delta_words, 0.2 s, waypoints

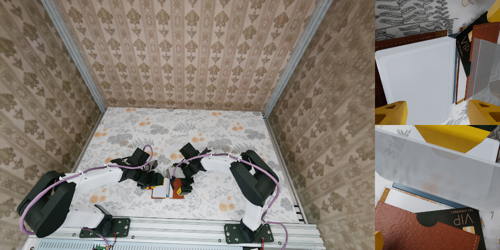R -45 806 316, -60 77 -19, -31 -1 95, 92. L -134 798 300, 58 82 -2, 82 -58 -2, 48. Camera 837, 1 76 65, 100 -1 0

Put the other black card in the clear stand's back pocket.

R right 4 down 5 near 1 tipright 1 open 1 L left 3 down 3 near 2 tipleft 1 open 1
